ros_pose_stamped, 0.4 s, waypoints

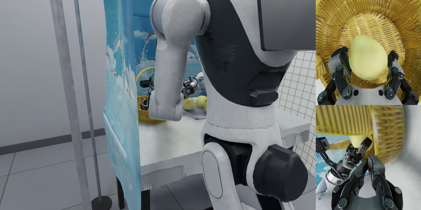R 480 15 91, 16 90 -41, -7 -40 -91, 0. L 500 125 62, 67 13 -73, 17 -99 -3, 82. Camera -563 546 507, 85 -38 -35, -41 -91 0
right_pose: {position: {x: 0.4803, y: 0.0150, z: 0.0905}, orientation: {x: -0.836, y: 0.070, z: -0.048, w: 0.541}}
right_gripper: {position: 0.0000}
left_pose: {position: {x: 0.4996, y: 0.1253, z: 0.0615}, orientation: {x: -0.928, y: -0.074, z: -0.363, w: 0.042}}
left_gripper: {position: 0.0825}

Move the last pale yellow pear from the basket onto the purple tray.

right_pose: {position: {x: 0.4792, y: 0.0151, z: 0.0886}, orientation: {x: -0.837, y: 0.072, z: -0.047, w: 0.540}}
left_pose: {position: {x: 0.3946, y: 0.0579, z: 0.1588}, orientation: {x: -0.901, y: -0.102, z: -0.401, w: -0.135}}
left_gripper: {position: 0.0423}
